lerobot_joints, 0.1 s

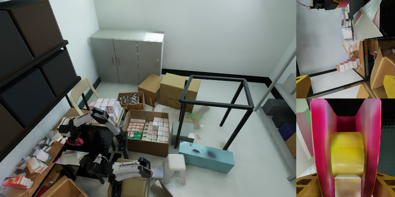R joints 7 112 88 -54 3 15, 416 -143 105, 22 -3 -98, -14 -99 0, 51. L joints 1 24 17 -18 30 102, 231 111 184, 80 -47 -36, -32 17 -93, 84. Camera -229 623 1300, -1 -74 -67, -100 1 0
{"right_j1.pos": 6.6, "right_j2.pos": 112.2, "right_j3.pos": 87.9, "right_j4.pos": -53.7, "right_j5.pos": 3.5, "right_j6.pos": 14.7, "right_grip.pos": 54, "left_j1.pos": 1.4, "left_j2.pos": 23.8, "left_j3.pos": 16.6, "left_j4.pos": -17.6, "left_j5.pos": 29.6, "left_j6.pos": 102.2, "left_grip.pos": 90}

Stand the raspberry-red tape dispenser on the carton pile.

{"right_j1.pos": 12.1, "right_j2.pos": 114.8, "right_j3.pos": 94.3, "right_j4.pos": -55.6, "right_j5.pos": 5.8, "right_j6.pos": 21.3, "right_grip.pos": 38, "left_j1.pos": 1.4, "left_j2.pos": 23.8, "left_j3.pos": 16.6, "left_j4.pos": -17.6, "left_j5.pos": 29.6, "left_j6.pos": 102.2, "left_grip.pos": 91}
